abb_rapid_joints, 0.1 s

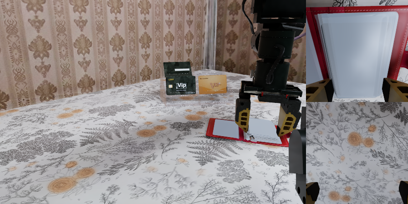R joints 16 81 72 -69 -1 -4, 266 -226 171, 18 7 -98, 34 -94 0, 92. L joints -55 106 66 -50 -1 5, 184 50 25, 1 3 -100, -87 -49 -2, 56. Camera -8 536 228, 69 -65 -30, -69 -73 0
T_ROB_R: MoveAbsJ [16.2,81.4,71.7,-69.0,-1.1,-3.7], vmax, fine, tool0;
T_ROB_R: g_MoveTo 91.9;
T_ROB_L: MoveAbsJ [-54.9,106.4,65.6,-50.1,-1.3,5.4], vmax, fine, tool0;
T_ROB_L: g_MoveTo 56.4;

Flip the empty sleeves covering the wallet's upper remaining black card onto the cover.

T_ROB_R: g_MoveTo 90.8;
T_ROB_L: MoveAbsJ [-55.2,106.6,66.8,-51.1,-0.4,5.0], vmax, fine, tool0;
T_ROB_L: g_MoveTo 56.0;
